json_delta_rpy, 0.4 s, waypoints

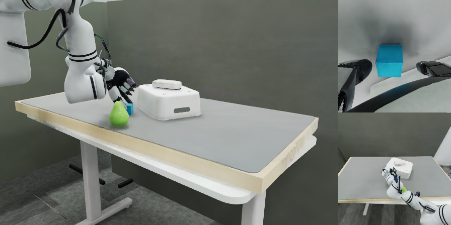R 422 152 38, 11 -33 -94, 95 30 0, 67, tips -8 22 156, -8 115 164, -17 65 85, -34 67 76, -52 69 66. Camera -564 -546 347, 85 44 -28, 46 -89 0

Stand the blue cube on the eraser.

{"arm": {"position": {"x": 2.0, "y": -0.4, "z": -13.2}, "rotation": {"roll": -0.3, "pitch": -0.1, "yaw": 0.0}, "grip": 0.69, "thumb": {"thumb_x": 0.0, "thumb_y": 0.2, "thumb_z": 0.0}, "index": {"index_x": 0.0, "index_y": -0.1, "index_z": 0.0}}}
